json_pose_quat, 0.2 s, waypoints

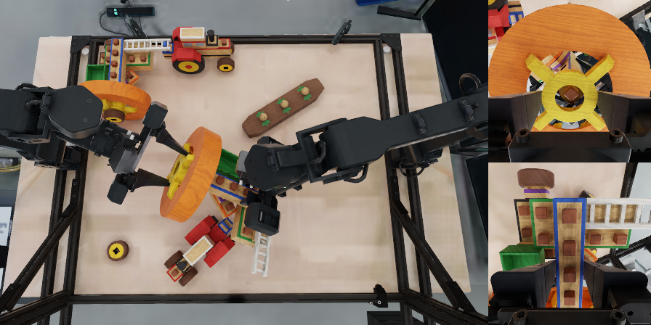R -120 -28 216, -22 55 -81, -92 16 36, 32. L -75 105 277, -32 -83 -46, 81 -49 33, 60. Camera -172 -22 805, 20 0 -98, -1 -100 0
{"right": {"position": [-0.120, -0.028, 0.216], "rotation": [0.081, -0.575, 0.757, 0.300], "gripper": 0.032}, "left": {"position": [-0.075, 0.105, 0.277], "rotation": [0.369, 0.783, 0.345, -0.364], "gripper": 0.060}}

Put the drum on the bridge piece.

{"right": {"rotation": [0.082, -0.576, 0.756, 0.301], "gripper": 0.000}, "left": {"position": [-0.076, 0.101, 0.276], "rotation": [0.368, 0.780, 0.353, -0.363], "gripper": 0.019}}
